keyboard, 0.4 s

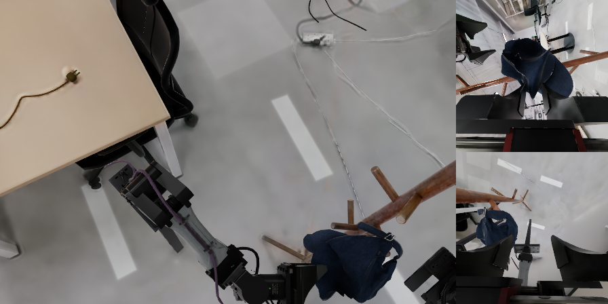R 412 883 39, 35 87 34, 69 0 -72, 87. L 210 1011 100, 99 14 2, -14 97 22, 35. Camera 1416, 0 93 36, 100 0 0

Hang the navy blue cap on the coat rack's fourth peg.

L> x35
